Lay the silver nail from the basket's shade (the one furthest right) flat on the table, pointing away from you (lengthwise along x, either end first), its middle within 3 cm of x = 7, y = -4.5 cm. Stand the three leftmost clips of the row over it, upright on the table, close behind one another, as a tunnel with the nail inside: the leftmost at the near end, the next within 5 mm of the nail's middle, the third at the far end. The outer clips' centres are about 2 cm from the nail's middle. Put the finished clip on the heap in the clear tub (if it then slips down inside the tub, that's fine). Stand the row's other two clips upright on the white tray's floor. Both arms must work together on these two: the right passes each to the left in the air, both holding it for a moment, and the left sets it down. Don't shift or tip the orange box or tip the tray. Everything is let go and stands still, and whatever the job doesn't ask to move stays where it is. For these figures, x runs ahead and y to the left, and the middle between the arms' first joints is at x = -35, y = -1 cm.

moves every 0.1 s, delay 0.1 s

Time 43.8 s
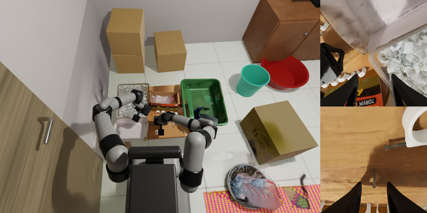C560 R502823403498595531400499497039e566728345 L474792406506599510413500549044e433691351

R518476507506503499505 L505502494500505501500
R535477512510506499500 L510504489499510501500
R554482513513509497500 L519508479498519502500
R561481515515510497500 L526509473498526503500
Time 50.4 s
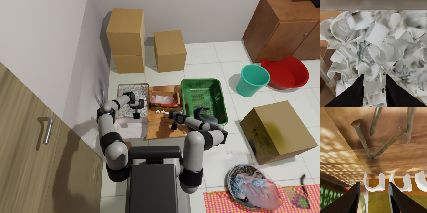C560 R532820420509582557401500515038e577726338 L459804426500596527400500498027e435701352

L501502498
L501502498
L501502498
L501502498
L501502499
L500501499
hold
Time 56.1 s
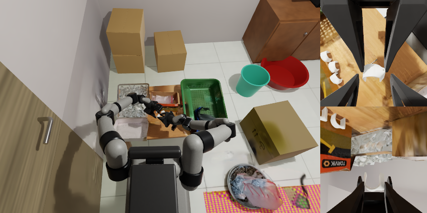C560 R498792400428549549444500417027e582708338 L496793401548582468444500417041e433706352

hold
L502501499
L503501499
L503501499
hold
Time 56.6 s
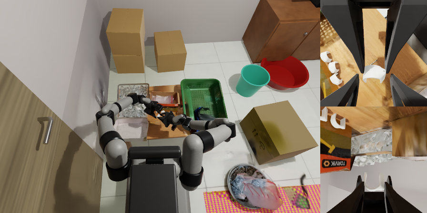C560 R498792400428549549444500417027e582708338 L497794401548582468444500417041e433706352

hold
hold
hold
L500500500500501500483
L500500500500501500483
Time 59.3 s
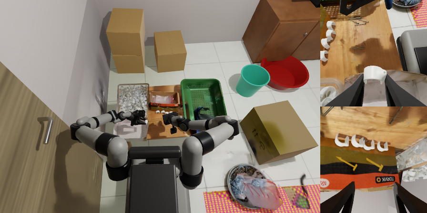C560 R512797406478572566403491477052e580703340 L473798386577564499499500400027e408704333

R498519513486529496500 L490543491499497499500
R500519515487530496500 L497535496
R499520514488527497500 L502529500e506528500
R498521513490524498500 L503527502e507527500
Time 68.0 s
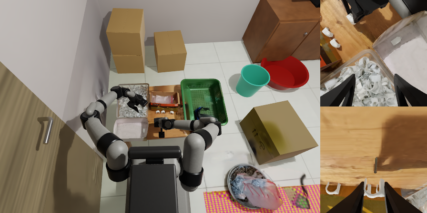C560 R502817402497586550400500495027e569720346 L467782408535591476443500418051e420696345

hold
R498500500500500501507
hold
hold
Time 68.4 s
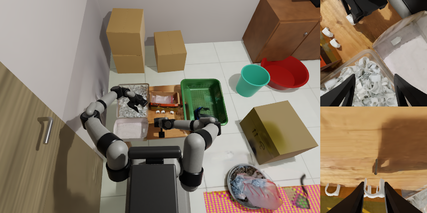C560 R502818402497586550400500495027e568720346 L467782408535591476443500418051e420696345

hold
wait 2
R499503502499499499500
R499507504
R499508504
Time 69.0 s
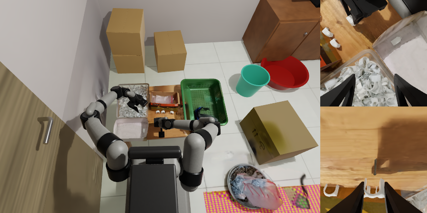C560 R502819403497586550400500495027e568721346 L467782408535591476443500418051e420696345

R499508501
R499506500
R499504501
R499502501
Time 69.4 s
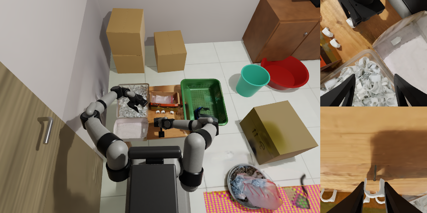C560 R501821404497587550400500494027e566722346 L467782408535591476443500418051e420696345

hold
hold
hold
hold
R500500500500499500526
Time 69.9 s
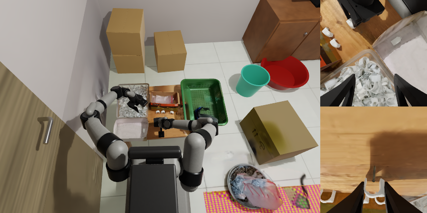C560 R501822404497587550400500494027e566723346 L467782408535591476443500418051e420696345

R500500500500499500526
R501491496500500500516
R502482492
R511477499501505500500
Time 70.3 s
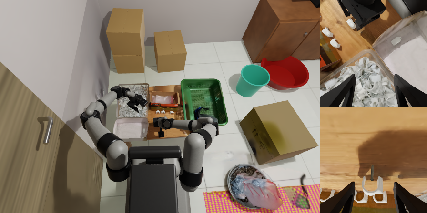C560 R500820403496587550400499493052e567722346 L467782408535591476443500418051e420696345

R524479509502510499500
R538480521504516498500
R544478531506519499500
R542482532506518500500
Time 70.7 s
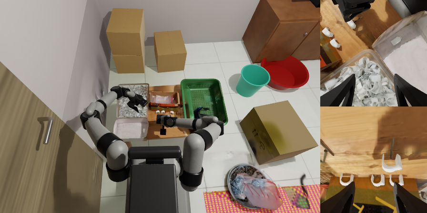C560 R512811410506584554401500511052e572717345 L467782408535591476443500418051e420696345

R538488527505516499500
R523504517502510499500
R512516511500505500500
R504519504
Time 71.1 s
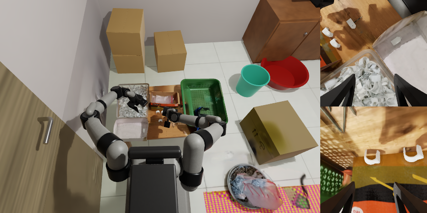C560 R523809419515581556403500526052e573716344 L467782408535591476443500418051e420696345

R496514502
R498507504
R500505504
R500504501e500506498
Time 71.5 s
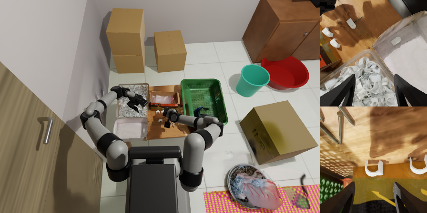C560 R523814421515582555404499527052e571720345 L467782408535591476443500418051e420696345

R498502500e501505498
R499501498
R499500498
hold
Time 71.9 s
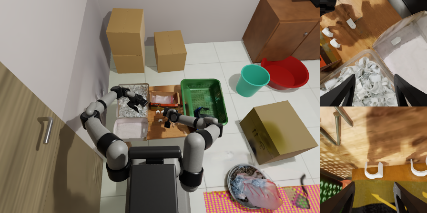C560 R523815421515582556404499527052e571721345 L467782408535591476443500418051e420696345

R498499499
hold
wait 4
R503503501500503500490
R505506502500507500490
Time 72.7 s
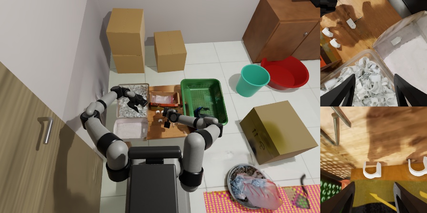C560 R522815421515582555404499527050e571721345 L467782408535591476443500418051e420696345

R504510504500506500495
R502511505500502500500
R501510504
R501508504
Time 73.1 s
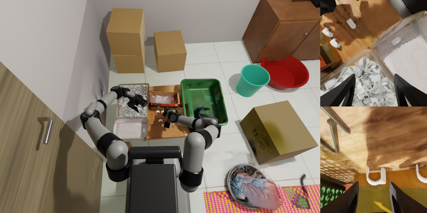C560 R524818422518582554405500532041e569724345 L467782408535591476443500418051e420696345

R500506503
R500505502
R500503502
R501502502
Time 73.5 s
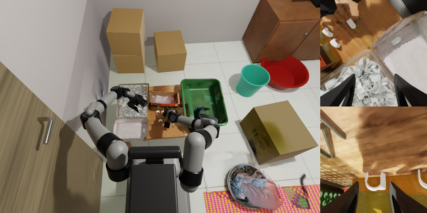C560 R524820423518582554405500532041e568725345 L467782408535591476443500418051e420696345

hold
hold
hold
hold
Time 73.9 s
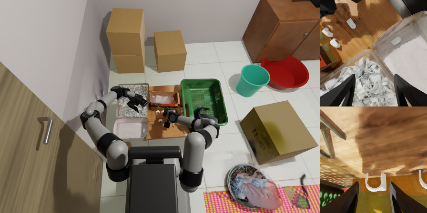C560 R524820423518582554405500532041e567725345 L467782408535591476443500418051e420696345

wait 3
R499500500
R499499500
R499500501
hold
hold
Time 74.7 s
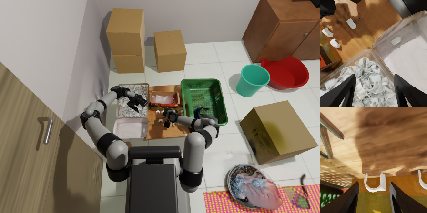C560 R524820423518582555405500532041e567725345 L467782408535591476443500418051e420696345

hold
hold
hold
R500500500500500500483 L500500500500500500507
R500500500500500500484 L500500500500500500507
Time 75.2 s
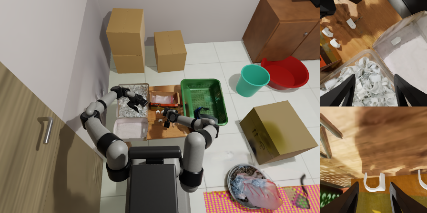C560 R524820423518582555405500532033e567725345 L467782408535591476443500418054e420696346

R500500500500500500492 L511500499498500498500
L522500498496500496500
R500493497 L541500496494500493500
R500486494 L553500495492500490500
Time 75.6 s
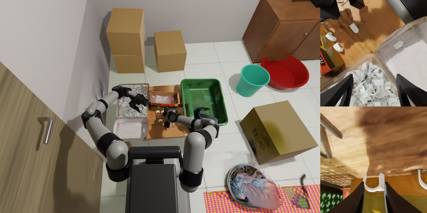C560 R524820423518582555405499532027e568725345 L472781408537589475443501418058e422697347

R500478489501500500500 L551511490492500492500
R503475486 L543521487494500494500
R498479482504491500500 L528524488496500497500
R491482482507483501500 L517523491
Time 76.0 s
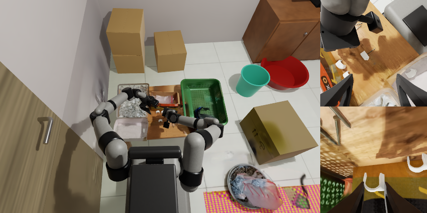C560 R522812419515581557404498528027e572720343 L490785405546583467442500418058e428703350

R487486480509476502500 L508517495
R483486480510473503500 L505514495
R483485481510471503500 L503512496
R482485482510471503500 L503510496
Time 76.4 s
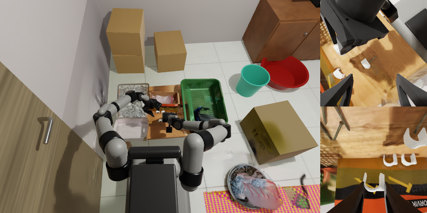C560 R514806410486572568401493487027e579714339 L495790403547582467443500418058e430707351

R482485481511471503500 L501507498
R481485480511471503500e509493491 L500505499
R480484483510472503500e506494494 L499504499
R481484486510472503500 L499503499
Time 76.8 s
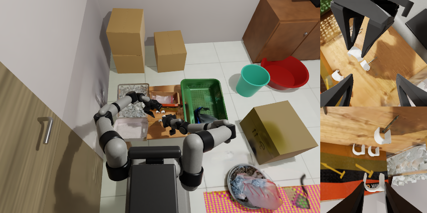C560 R505800402454560565416494446027e582710337 L495791403547582467443500418058e430708351

R483484493509475503500 L499503499
R487484499508478502500 L499503499
R488485502507483502500 L499503499
R488487503506486502500e489490512 L499502499
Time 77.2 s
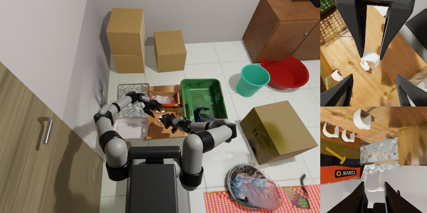C560 R501795400435553554435498424027e582708338 L495792403547582467443500418058e430708351

R493491504504492502500e488489512
R496493503502496501500
R497495501
R499499498
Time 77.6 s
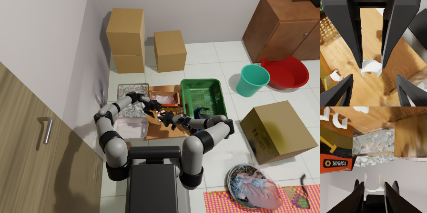C560 R498792401428549549444501417027e579705341 L495792402547582467443499418058e430708351

hold
hold
L503501501501499498485
L506503501502499497485
L505506499501500498492
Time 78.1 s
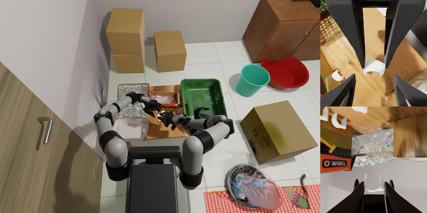C560 R498792401428549549444501417027e579705341 L496793403548582469444501417041e431709351

L504507497
L503503498
L502500499
hold
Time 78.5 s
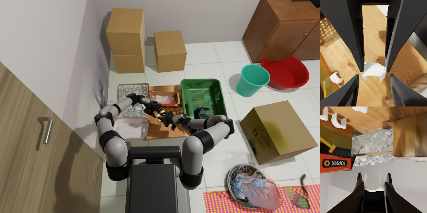C560 R498792401428549549444501417027e579705341 L496795402549582469444501417042e431710351

hold
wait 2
L502497500
L504495499
L503496499
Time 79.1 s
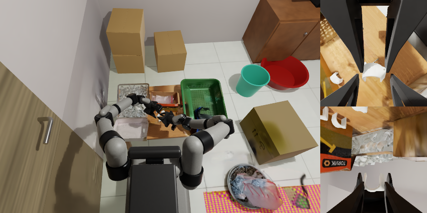C560 R498792401428549549444501417027e579705341 L497795401548582468443502418042e431710351

L503497500
L501498502
L501498502
L500498502
L500498502
L500498502
L501498502
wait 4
L499499502
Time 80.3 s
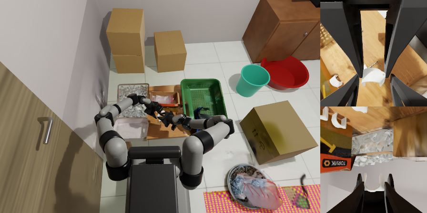C560 R498792401428549549444501417027e579705341 L497795401549581468443501418042e431710351

L497498505500499501500
L499498505
L501498501
L502499499
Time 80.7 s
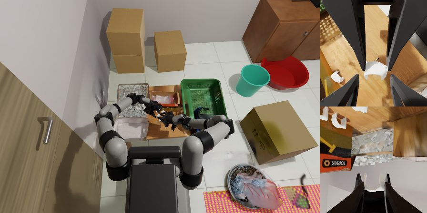C560 R498792401428549549444501417027e579705341 L496794403548582469445501417042e431710351

L501499499
L501499498
L502499498
hold
L501501496499502500500
L502501493
L502501494
L502501497
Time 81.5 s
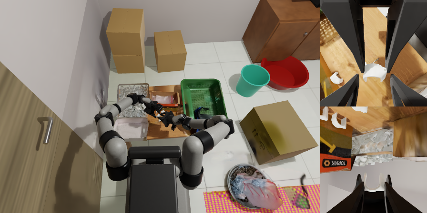C560 R498792401428549549444501417027e579705341 L498794401548581468443501418042e431710351

L500502499
L499502499
L499502499
L499502499
L500502499
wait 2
L499502501
L497502502
L497502503
hold
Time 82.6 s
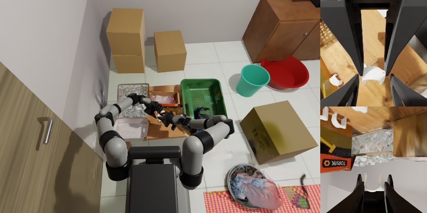C560 R498792401428549549444501417027e579705341 L497795402548582468444501417042e431710351

hold
hold
hold
L500499501500501501483
L500500500500501501483
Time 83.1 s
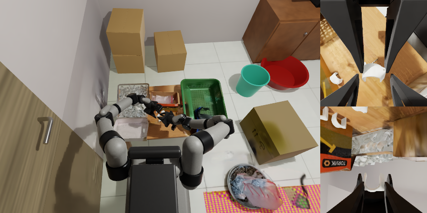C560 R498792401428549549444501417027e579705341 L496795402548582468444501417038e431710351

L500500499500501500491
hold
hold
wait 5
R500500500500500500526 L500500500
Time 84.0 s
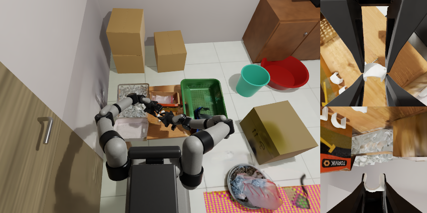C560 R498792401428549549444500417027e579705341 L496795402547582468443501418027e431710351

R500500500500500500526
R508496494500500500515
R517491489e504481496
R526488485499501500500e507473492 L494492503500498500500
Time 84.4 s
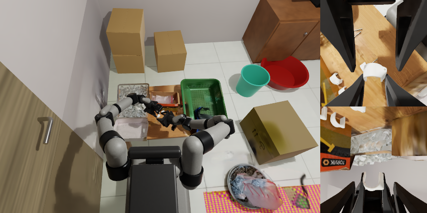C560 R500791397427549548444499417051e580702340 L496794402547582467442501418027e430709351

R529485488499502499500 L488485506500497499500
R517495505494512496500 L473487496499487496500
R508512518488521493500 L459492487498478493500
R498523526485526491500 L446502477496471492500
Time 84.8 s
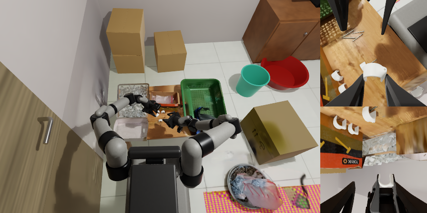C560 R510790398437556553434497425051e581696338 L493790400555578472451503413027e424707347

R491522531484528492500 L441507474495467491500
R490525531483529491500 L446515471495469491500
R493528530483529491500 L451522473496473492500
R494529527485526491500 L463534480497483495500
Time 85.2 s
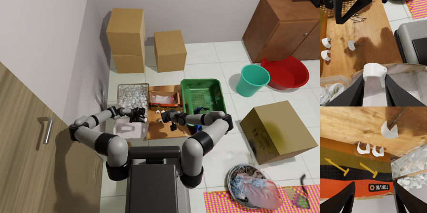C560 R509800410470576558409495460051e574700345 L471793390572570495490502400027e406702332

R493528524486523492500 L477543485498492497500
R492527516491513496500 L489544491499497499500
R492524512497504499500 L495538496
R495521505 L502531500
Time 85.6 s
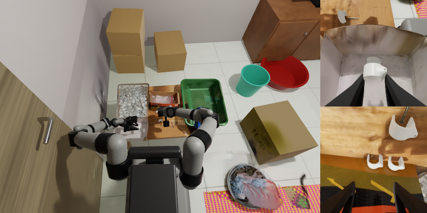C560 R506811420492586551401500486051e563710351 L462810384574567500502499400027e404712328

R498515504 L504529501e508528501
R497508504 L505523500e506523500
R496504505 L505519497
R497502503 L503512497
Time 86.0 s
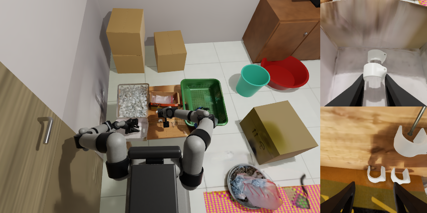C560 R507816421493586550401500486051e560714352 L463820384574567501502499400027e407720329

R499501501 L502506501
L501501503
hold
hold
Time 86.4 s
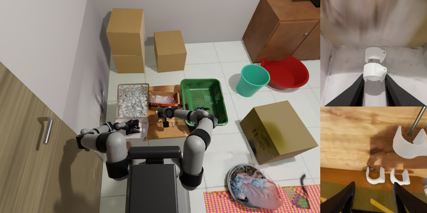C560 R507816421493586550401500486051e559714352 L463821384575567502503500400027e408722329

hold
hold
hold
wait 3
R500503502500504501489 L500500500500500500525
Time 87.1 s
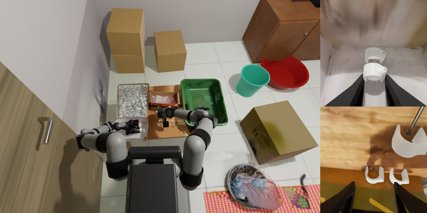C560 R507816422493586550401500486051e559715352 L463821384575567502502500400027e408722330

R501506504500507501489 L500500500500500500525
R500509504499505500495 L500500500500500500516
R499511503
R498509503 L498493499
